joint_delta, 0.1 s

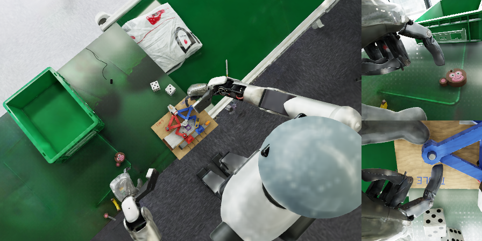R joints -41 -2 35 -34 44 15 -25, 426 -68 43, -26 57 -78, 91 42 0, 30, tips 92 99 104, 39 143 135, 15 103 70, -4 109 76, -20 105 68. L joints 3 35 0 -110 -45 -30 4, 355 358 148, 17 -18 -97, -98 1 -18, 55, tips 98 -97 97, 41 -161 135, 15 -102 70, -3 -112 70, -17 -107 70. Camera 246 168 1236, 14 -12 -98, -68 -73 -1

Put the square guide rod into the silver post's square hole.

R503497499494499502500505t500500500i500500500 L500500500500500500500505i500501500m500500500
